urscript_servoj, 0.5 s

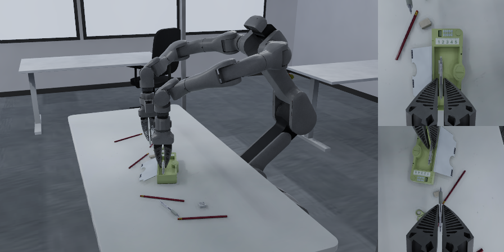R joints 28 -46 -91 -99 21 -59 60, 525 -163 93, 3 14 -99, 98 -18 0, 9. L joints -36 27 110 -86 -17 39 -61, 527 84 51, 1 -1 -100, -95 31 -1, 15. Camera 995 1677 850, -33 -88 -34, -94 35 0
servoj([0.4910, -0.8111, -1.5852, -1.7234, 0.3604, -1.0228, 1.0402]) # right
rq_move(237) # right
servoj([-0.6272, 0.4751, 1.9113, -1.5012, -0.2892, 0.6792, -1.0692]) # left
rq_move(224) # left

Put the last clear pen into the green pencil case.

rq_move(251) # right
servoj([-0.6702, 0.4988, 1.9036, -1.5421, -0.2960, 0.6970, -1.1028]) # left
rq_move(221) # left
